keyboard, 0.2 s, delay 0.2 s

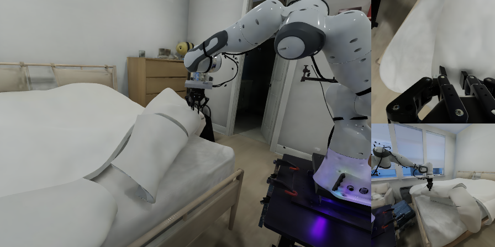R 72 257 976, -1 100 0, -99 -1 15, 24. Camera 561, 2 32 95, 100 -6 0

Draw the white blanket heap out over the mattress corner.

> d21 r1 s4 j1 x11
